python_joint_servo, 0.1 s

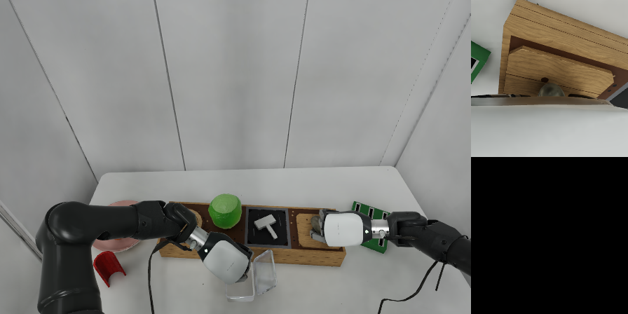R joints -59 -60 88 21 -81 -10 -56, 489 -225 99, 45 12 -88, -25 97 0, 42, tips -61 120 175, -55 185 167, -41 122 106, -58 127 97, -85 124 93. L joints -83 35 -113 10 83 -8 51, 396 25 90, 50 -37 -78, -75 -64 -18, 16, tips -6 135 183, -6 171 179, 5 124 115, 24 129 113, 45 130 116. Camera 13 36 834, 74 -1 -68, -2 -100 -1
right.servo_j([-1.035, -1.046, 1.539, 0.375, -1.405, -0.179, -0.979])
right.gripper.move(0.042)
right.move_thumb(-0.061, 0.120, 0.175)
right.move_index(-0.055, 0.185, 0.167)
right.move_middle(-0.041, 0.122, 0.106)
right.move_ring(-0.058, 0.127, 0.097)
right.move_little(-0.085, 0.124, 0.093)
left.servo_j([-1.453, 0.614, -1.974, 0.166, 1.456, -0.132, 0.896])
left.gripper.move(0.016)
left.move_thumb(-0.006, 0.135, 0.183)
left.move_index(-0.006, 0.171, 0.179)
left.move_middle(0.005, 0.124, 0.115)
left.move_ring(0.024, 0.129, 0.113)
left.move_little(0.045, 0.130, 0.116)

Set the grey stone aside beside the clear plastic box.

right.servo_j([-1.048, -1.044, 1.562, 0.379, -1.391, -0.172, -0.983])
right.gripper.move(0.000)
right.move_thumb(-0.060, 0.124, 0.174)
right.move_index(-0.054, 0.182, 0.166)
left.servo_j([-1.489, 0.622, -1.994, 0.162, 1.435, -0.129, 0.905])
left.gripper.move(0.023)
left.move_index(-0.006, 0.170, 0.178)
